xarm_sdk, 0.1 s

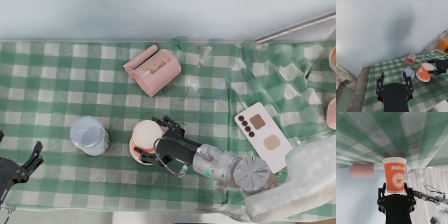R 286 92 114, 41 74 -53, -86 50 4, 66. L 256 335 202, 92 -26 -30, -28 -96 -1, 70. Camera 124 55 928, 26 0 -97, -1 -100 0
right.set_servo_cartesian([285.9, 91.7, 113.5, 175.9, 58.1, -123.8])
right.set_gripper_position(804)
left.set_servo_cartesian([256.2, 334.6, 202.5, -177.4, -72.8, -18.8])
left.set_gripper_position(850)

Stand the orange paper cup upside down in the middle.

right.set_servo_cartesian([284.7, 89.1, 103.7, 179.6, 59.9, -119.1])
right.set_gripper_position(724)
